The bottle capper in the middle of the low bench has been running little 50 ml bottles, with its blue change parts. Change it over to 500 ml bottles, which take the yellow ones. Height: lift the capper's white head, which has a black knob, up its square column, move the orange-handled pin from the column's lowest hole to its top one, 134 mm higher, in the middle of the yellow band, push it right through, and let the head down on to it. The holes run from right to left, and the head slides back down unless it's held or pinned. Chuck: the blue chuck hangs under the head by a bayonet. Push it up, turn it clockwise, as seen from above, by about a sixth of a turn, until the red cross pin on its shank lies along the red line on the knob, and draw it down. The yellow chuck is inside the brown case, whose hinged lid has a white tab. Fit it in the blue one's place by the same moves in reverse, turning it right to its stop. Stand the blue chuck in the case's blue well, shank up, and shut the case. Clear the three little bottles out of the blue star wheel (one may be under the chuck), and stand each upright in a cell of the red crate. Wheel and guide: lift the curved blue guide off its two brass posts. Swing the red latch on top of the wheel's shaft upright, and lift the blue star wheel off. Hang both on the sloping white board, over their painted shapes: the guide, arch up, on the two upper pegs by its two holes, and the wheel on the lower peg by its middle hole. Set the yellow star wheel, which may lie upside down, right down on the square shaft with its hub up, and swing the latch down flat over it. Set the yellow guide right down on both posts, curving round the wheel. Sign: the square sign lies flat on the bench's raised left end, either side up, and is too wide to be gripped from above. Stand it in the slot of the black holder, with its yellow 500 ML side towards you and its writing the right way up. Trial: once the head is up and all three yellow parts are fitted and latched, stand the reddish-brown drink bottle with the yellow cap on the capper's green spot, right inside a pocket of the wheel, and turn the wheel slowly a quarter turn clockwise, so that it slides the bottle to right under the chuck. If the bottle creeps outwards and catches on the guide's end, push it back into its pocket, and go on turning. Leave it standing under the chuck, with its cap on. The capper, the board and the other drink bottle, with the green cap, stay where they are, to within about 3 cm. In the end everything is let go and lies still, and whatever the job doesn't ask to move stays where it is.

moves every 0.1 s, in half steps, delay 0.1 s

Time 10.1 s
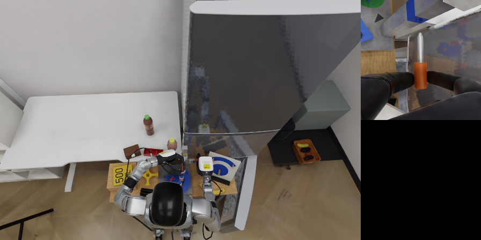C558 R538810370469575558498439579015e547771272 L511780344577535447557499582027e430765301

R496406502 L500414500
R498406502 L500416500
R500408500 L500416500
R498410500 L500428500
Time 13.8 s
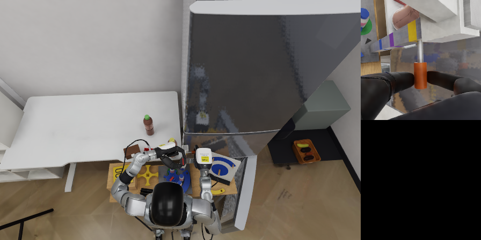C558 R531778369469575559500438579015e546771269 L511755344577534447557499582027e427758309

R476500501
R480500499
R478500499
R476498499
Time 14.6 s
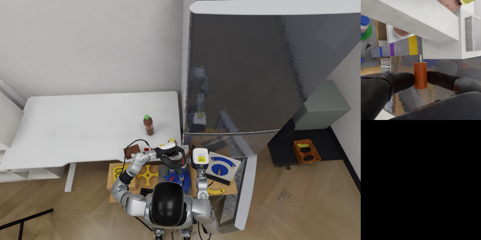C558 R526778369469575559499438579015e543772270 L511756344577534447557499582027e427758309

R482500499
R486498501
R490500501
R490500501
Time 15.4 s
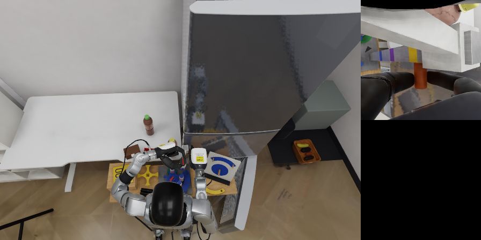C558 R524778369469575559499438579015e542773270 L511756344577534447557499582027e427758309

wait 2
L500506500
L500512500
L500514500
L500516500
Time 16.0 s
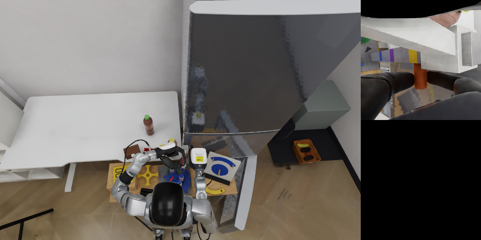C558 R524778369469575559499438578015e542773270 L511756344577534447557499582027e427758309

L500516500
L500514498
L500508500
L500504500
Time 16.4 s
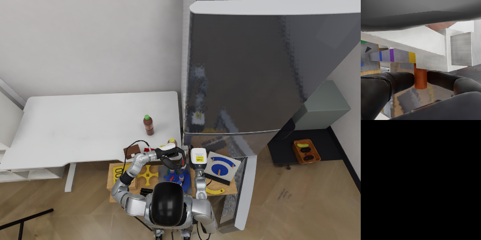C558 R524778369469575559499438578015e542773270 L511758344577534447557499582027e427759308

hold
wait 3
R498500500500500500525 L500502498500500500535
R498500500500500500525 L500502498500500500535
R498500500500500498518 L500500500500500500522
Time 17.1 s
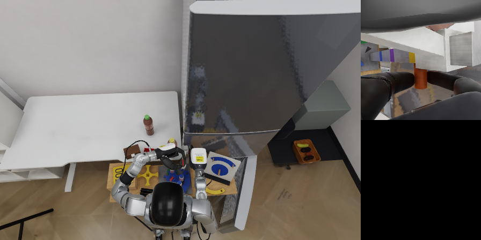C558 R524778369468575558498438579020e542773270 L511758344578534447557499582036e427759308

R506500500500502498506 L500504496498502502507
R506500500 L500504496498502502505
R506502500 L498504496
R504500500 L498502500
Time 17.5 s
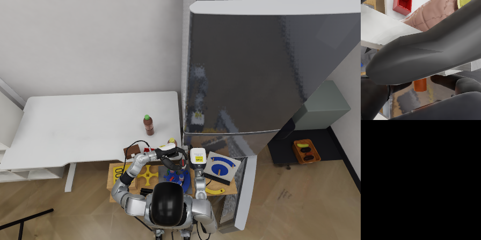C558 R523778369469575558498438578026e542773270 L511759344577534447557499582047e427759308

R517484487498500502500 L475496519502500504500
R533470474 L454492541504500508500
R527468476 L456488538504500506500
R516476471493492512520 L454496537513502509500
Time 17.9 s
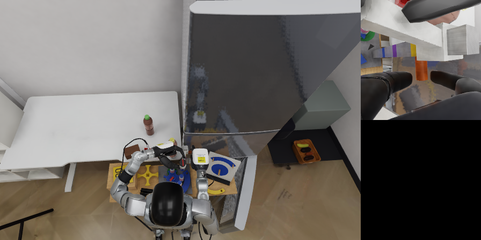C558 R527775367469575558499439579026e544771268 L507759347576538447557500582048e426757309

R508484462485486521520 L446510535519504515500
R508488462485486521512 L448514535521504517500
R498492462485486525505 L444520537525502521500
R494500462482484529500 L440526537527504525500
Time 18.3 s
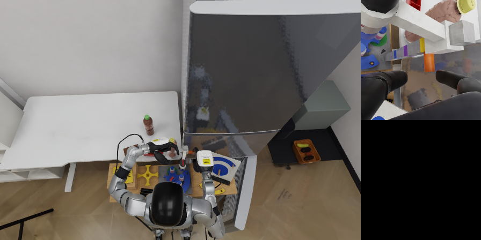C558 R529774361459576550499445583041e550767264 L498762353570549449560498580048e425754310

R494500472485486521500 L453518529523502519500
R495500476485486523500e508490492 L451518525523504519496
R494504472481484527500e508492494 L443522525527504523500
R494510468476482531500 L430530530532504530500
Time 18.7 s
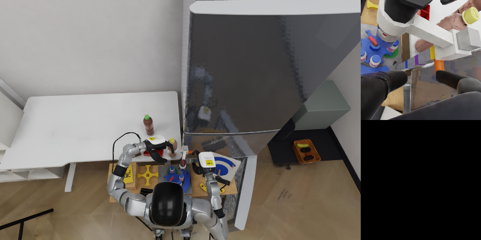C558 R527774356445574539499453588041e553764262 L490767357562564454562496578048e423751311

R496510468474480533500 L430530530534506532500
R496508472474480535500 L429530526536506530500
R497508474474480535500 L429530524536506530500
R497504478474482535500 L429528522536504530500
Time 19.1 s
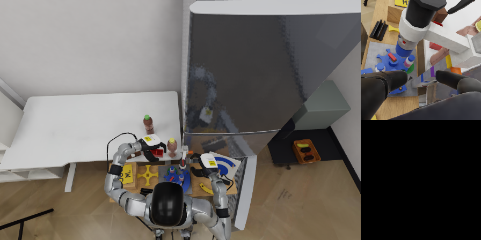C558 R524777350428566520495466594041e555762262 L477774361545582466567495574048e421749310

R497504480474482535500 L431528522536504530500
R497502484474482537500 L431528518534504530500
R499502488474482537500 L431528518536506530500
R497504490474482537500 L429528514536506530500
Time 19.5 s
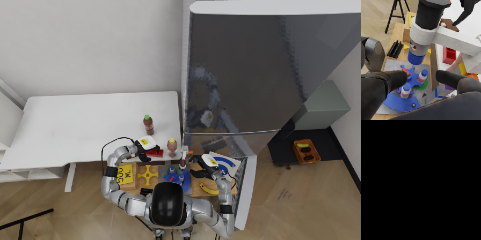C558 R522779346415553502489480597041e558762266 L465781364527595481571494570048e419748306

R497504490474482537500 L431528512536506530500
R498502494474482537500 L430526510536506530500
R498500496474482537500 L430524510536506530500
R500500502474484537500 L428524508538506532500
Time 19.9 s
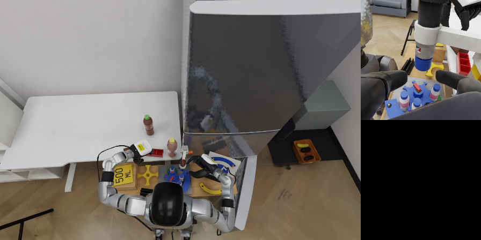C558 R519781344408535484480492598041e560763273 L453789365508600498575495566048e417749300

R500500504474484537500 L428524506538504532500
R501500510474484539500 L430522502538506534500
R499500514474484539500 L428522500538506534500
R499500518474486539500 L428522496538506534500
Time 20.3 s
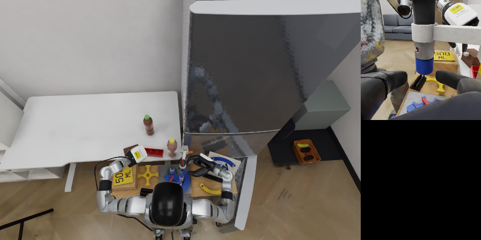C558 R516783344406513468468502595041e559764283 L441796364489598518578498562048e416752291

R501500520476488535500 L432522494536504532500
R505498516483492527500 L450508501527502525500
R509494510491498517500 L466510510521502515500
R510490505499504510500 L477518515513502509500
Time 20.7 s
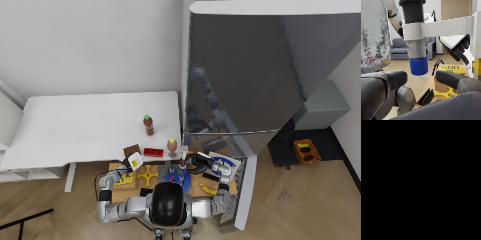C558 R514784346409493459459509591041e556765294 L432801362474591533581501559048e417755281

R510484507502504508500 L480530509508500506500e494488492
R509482510504506508500 L484532503504500506500e490480495
R509482512504506508500 L490524503
R509486510504504506500 L494518504
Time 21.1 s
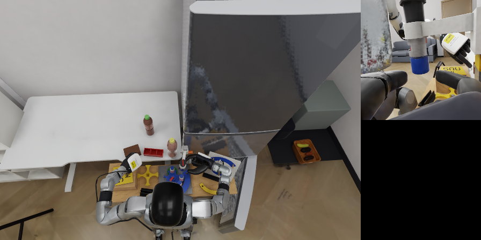C558 R514784346409491460459509591041e556765294 L428805364471588538581501559048e417754280

R506490506e510490501 L490516501502500502500
R504496504e510492499 L490516501e490484501
L490514503504500502500e488480501
L492514500
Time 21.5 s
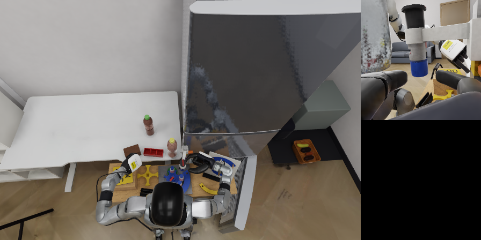C558 R515783346409490461460507591041e557764295 L427808365469586540581502558048e416753280

L498508498
L496502498
hold
hold
